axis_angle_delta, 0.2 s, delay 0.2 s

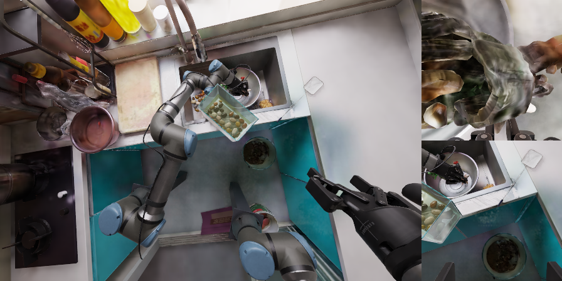R 376 -361 621, 47 0 -88, 3 -100 1, 88. L 811 -193 53, -9 -74 -66, 50 -61 62, 15. Camera 381 -103 945, 6 11 -99, 20 -98 -9

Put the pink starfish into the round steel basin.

left position: 0.0 -0.1 0.0; rotation: -0.08 1.00 -0.04 0.1; gripper: 0.6
